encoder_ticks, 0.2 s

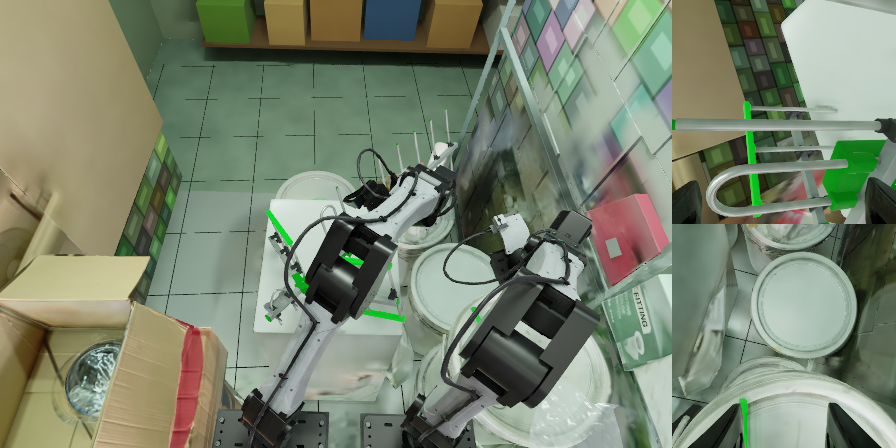R joints -38 99 63 -31 -19 -55, 338 -332 1057, 50 3 -87, 31 -94 15, 39. L joints -36 135 115 -74 -51 -8, 437 -20 1087, 42 65 -63, -29 -56 -77, 75. Camera -85 24 1839, 54 0 -84, 3 -100 1
1611,3174,2764,1699,1832,1427,39,1639,3581,3353,1211,1469,1953,75

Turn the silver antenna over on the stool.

1502,3223,2681,1751,1755,1301,40,1575,3703,3388,1220,1352,1917,76
